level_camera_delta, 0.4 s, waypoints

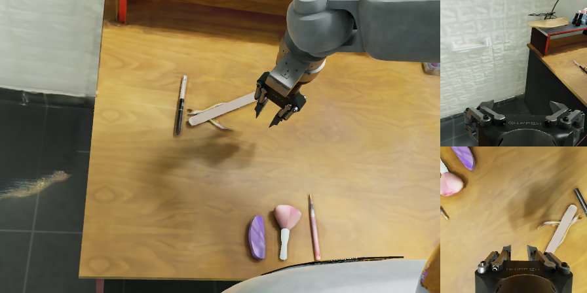R 269 789 492, 1 100 2, -82 0 57, 29. L -422 566 246, 31 57 76, 93 -1 -37, 102. Camera 849, 20 86 46, 98 -22 0

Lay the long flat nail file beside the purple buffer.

R455501584498530501501
